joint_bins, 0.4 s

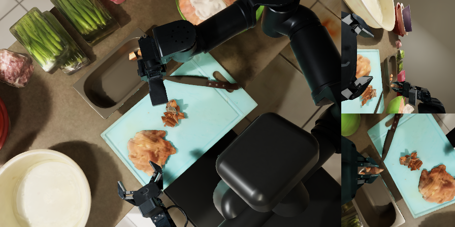R joints -80 -29 93 -100 12 12 82, 445 -33 112, 4 0 -100, 51 86 2, 22. L joints 70 12 6 -151 9 4 -2, 260 222 139, 96 -16 -24, -17 -99 -1, 107. Camera 206 108 1012, 11 -11 -99, -68 -73 0

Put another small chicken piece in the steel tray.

122 156 134 206 130 41 112 44 128 128 128 128 128 128 128 255
